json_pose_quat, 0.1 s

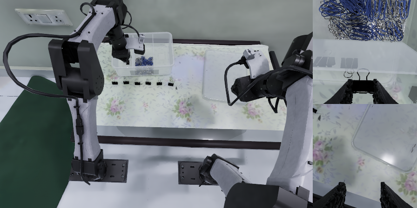R 256 -272 203, 41 12 -91, 30 -95 1, 38. L 467 137 68, 3 -7 -100, -100 -8 -3, 24. Camera 6 -13 662, 38 1 -93, 3 -100 0
{"right": {"position": [0.256, -0.272, 0.203], "rotation": [0.030, -0.965, -0.148, -0.215], "gripper": 0.038}, "left": {"position": [0.467, 0.137, 0.068], "rotation": [0.015, 0.734, -0.678, 0.037], "gripper": 0.024}}

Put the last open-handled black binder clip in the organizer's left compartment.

{"left": {"position": [0.466, 0.139, 0.042], "rotation": [0.027, 0.731, -0.681, 0.028], "gripper": 0.018}}
